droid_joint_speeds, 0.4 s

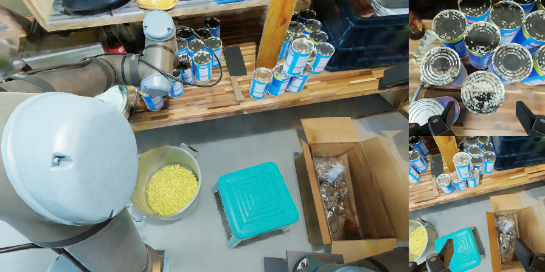R joints -73 -55 -112 -78 84 16, 376 -359 415, 45 1 -89, -2 -100 -2, 87. L joints -92 -111 -104 -33 97 -15, 661 182 135, 39 11 -92, 26 -97 0, 87. Camera 80 -4 763, 45 6 -89, 6 -100 -4

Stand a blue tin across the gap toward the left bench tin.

[0.00, 0.00, 0.00, 0.00, 0.00, 0.00, 0.00, 0.03, -0.06, -0.02, 0.11, -0.03, 0.02, 0.00]
